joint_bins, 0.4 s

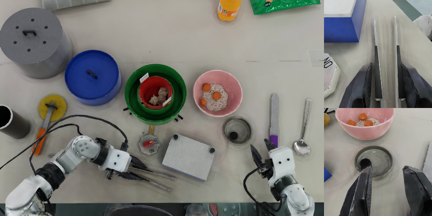R joints 13 -54 -10 -10 47 12 28, 276 -246 71, 83 40 -40, 45 -90 3, 33. L joints -32 55 -51 12 -30 -20 -64, 185 50 11, -22 -86 -46, -97 25 0, 28. Camera 93 -16 923, 29 3 -96, 10 -99 0

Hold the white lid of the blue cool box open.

109 111 141 139 121 120 178 107 128 128 128 128 128 128 128 82
